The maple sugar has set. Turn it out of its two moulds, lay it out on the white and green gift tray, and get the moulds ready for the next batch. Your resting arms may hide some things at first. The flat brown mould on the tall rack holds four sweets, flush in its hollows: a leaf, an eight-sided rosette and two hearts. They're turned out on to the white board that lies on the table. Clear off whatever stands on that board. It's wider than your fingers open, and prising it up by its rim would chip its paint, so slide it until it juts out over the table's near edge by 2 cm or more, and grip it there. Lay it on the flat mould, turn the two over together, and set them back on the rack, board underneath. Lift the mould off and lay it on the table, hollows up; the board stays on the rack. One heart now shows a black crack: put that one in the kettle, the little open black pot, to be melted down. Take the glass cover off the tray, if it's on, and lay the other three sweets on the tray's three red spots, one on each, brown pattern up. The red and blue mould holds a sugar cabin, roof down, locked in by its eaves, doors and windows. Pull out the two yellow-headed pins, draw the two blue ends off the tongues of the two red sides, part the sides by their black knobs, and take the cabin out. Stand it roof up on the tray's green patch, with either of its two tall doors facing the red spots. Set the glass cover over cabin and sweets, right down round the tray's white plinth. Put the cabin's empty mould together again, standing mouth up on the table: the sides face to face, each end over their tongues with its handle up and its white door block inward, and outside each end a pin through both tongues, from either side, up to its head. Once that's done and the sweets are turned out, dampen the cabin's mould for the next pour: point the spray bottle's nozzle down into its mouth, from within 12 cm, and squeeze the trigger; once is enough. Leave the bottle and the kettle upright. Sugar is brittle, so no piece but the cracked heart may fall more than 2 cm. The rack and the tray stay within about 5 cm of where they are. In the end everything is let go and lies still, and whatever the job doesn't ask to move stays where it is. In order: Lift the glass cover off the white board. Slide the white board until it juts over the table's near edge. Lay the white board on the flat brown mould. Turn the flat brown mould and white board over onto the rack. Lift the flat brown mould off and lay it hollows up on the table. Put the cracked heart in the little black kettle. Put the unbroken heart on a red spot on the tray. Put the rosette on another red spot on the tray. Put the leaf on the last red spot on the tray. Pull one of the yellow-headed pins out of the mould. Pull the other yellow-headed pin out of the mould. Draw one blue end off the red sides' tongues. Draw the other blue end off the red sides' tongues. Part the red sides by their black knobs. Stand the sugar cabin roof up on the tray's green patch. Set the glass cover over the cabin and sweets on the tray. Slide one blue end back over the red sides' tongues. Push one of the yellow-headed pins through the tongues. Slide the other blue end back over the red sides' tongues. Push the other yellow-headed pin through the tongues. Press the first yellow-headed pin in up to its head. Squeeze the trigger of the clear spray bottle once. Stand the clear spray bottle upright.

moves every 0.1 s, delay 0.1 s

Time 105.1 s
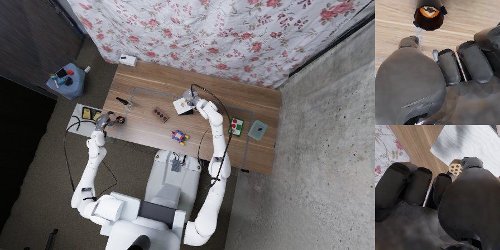C579 R499770347497600506537506407024e544729233 L363800323528594519436504577036e350749190

R525496493500508500490
R523496493500507500490
R527495492500509500490
R536494491500512500490
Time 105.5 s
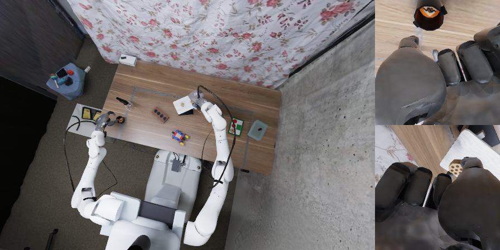C579 R510768345498600506526506404024e549733228 L363800323528594519436504577036e350749190

R523497493500508500490
R522497493500507500490
R528497491500509500490
R537497491500512500490
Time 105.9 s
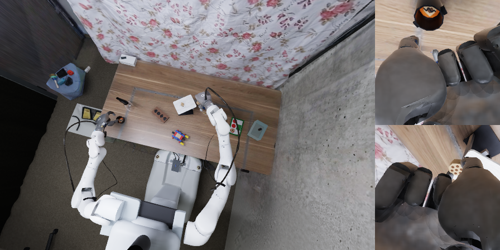C579 R521766342499600506513506401024e554737223 L363800323528594519436504577036e350749190

R523498493500508500490
R522501493500507500490
R528502492500509500490
R538504490499512500490
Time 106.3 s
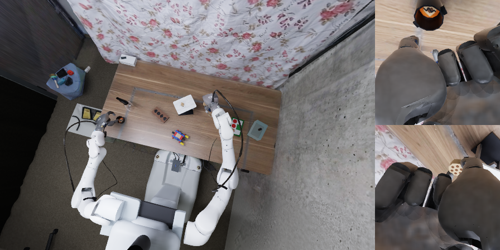C579 R532765339500600507501507400024e557740218 L363800323528594519436504577036e350749190

R524503493500508500490
R522506493500507500490
R527509492500509500490
R536512490500512500490
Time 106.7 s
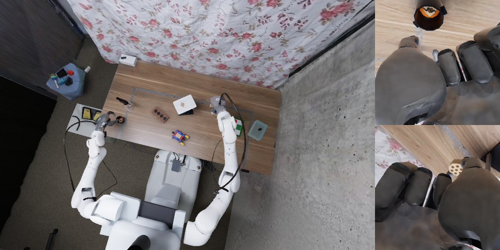C579 R543766336500600507488507401024e560742214 L363800323528594519436504577036e350749190

R523509493500507500490
R520512493499506500490
R525515493500509500490
R532519491500511500490
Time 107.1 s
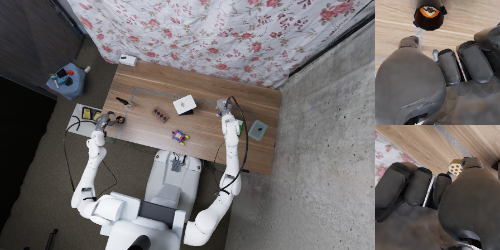C579 R554770334501600506476507403024e561744210 L363800323528594519436504577036e350749190

R520514493499506500490
R519516494499506500490
R524520494500508500490
R529527490499510500490
